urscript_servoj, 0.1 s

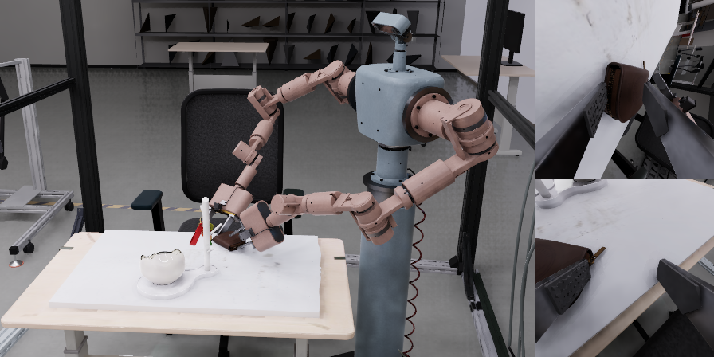R joints -41 47 8 -88 20 23 49, 555 -283 18, 68 40 -62, 51 -86 0, 82. L joints 32 100 5 -51 133 -20 70, 497 -144 36, 42 -68 -61, 31 -52 79, 43. Camera 1022 1619 933, -32 -88 -34, -94 34 0
servoj([-0.7229, 0.8119, 0.1356, -1.5414, 0.3524, 0.4057, 0.8469]) # right
rq_move(1) # right
servoj([0.5533, 1.7369, 0.0828, -0.8832, 2.3153, -0.3454, 1.2214]) # left
rq_move(122) # left

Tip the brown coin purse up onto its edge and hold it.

servoj([-0.7064, 0.8124, 0.1146, -1.5291, 0.3755, 0.3843, 0.8367]) # right
rq_move(0) # right
servoj([0.5992, 1.7056, -0.0131, -0.9590, 2.4834, -0.3397, 1.1603]) # left
rq_move(124) # left
